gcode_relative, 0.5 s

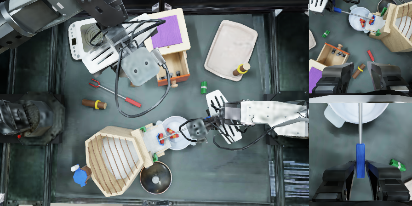R 5 -170 88, -4 9 -99, 92 39 0, 15. L 117 67 282, -29 -19 -94, -61 79 3, 26. Camera -1 5 702, 9 3 -100, 0 -100 -3

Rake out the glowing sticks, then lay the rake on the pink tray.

T1 G91 G1 X13.0 Y-30.5 Z-1.6 A0.0 B0.0 C0.0 S0.0
T2 G91 G1 X0.0 Y0.0 Z0.0 A0.0 B0.0 C0.0 S26.1
